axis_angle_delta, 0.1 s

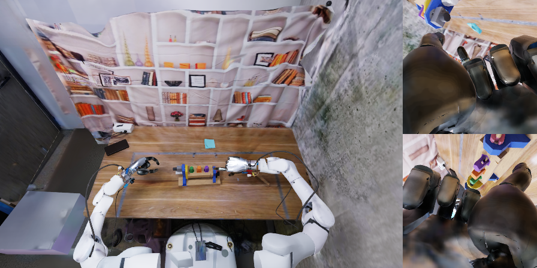R 514 -129 210, 5 48 -88, -19 -86 -48, 92, tips 31 -115 241, 30 -226 240, 36 -146 143, 59 -145 137, 72 -151 119. L 549 270 197, -2 -87 -49, 100 1 -6, 28, tips -44 154 224, -43 193 222, -21 159 126, 2 160 127, 18 171 111. Camera -65 37 1289, 62 -3 -78, -2 -100 2

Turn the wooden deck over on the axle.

done
